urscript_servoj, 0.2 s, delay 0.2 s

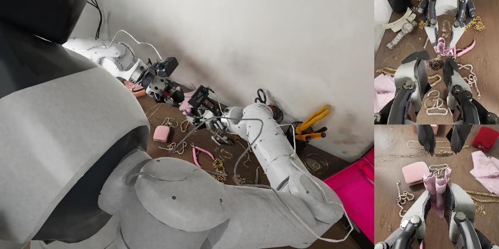R joints -28 -52 8 -79 -49 -48 -1, 390 5 116, -9 89 -45, 99 10 0, 17. L joints 45 -40 -25 -96 46 -35 -5, 392 55 153, 18 -88 -44, -98 -20 0, 17. Camera -79 -331 846, 48 35 -80, 60 -80 0
servoj([-0.4926, -0.8994, 0.1354, -1.3765, -0.8588, -0.8429, -0.0137]) # right
rq_move(219) # right
servoj([0.7868, -0.6911, -0.4340, -1.6822, 0.8097, -0.6050, -0.0926]) # left
rq_move(219) # left

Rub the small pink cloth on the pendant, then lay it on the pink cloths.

servoj([-0.4632, -0.9711, 0.1335, -1.2937, -0.9974, -0.9254, -0.1269]) # right
rq_move(250) # right
servoj([0.7864, -0.6933, -0.4317, -1.6795, 0.8105, -0.6048, -0.0927]) # left
rq_move(250) # left
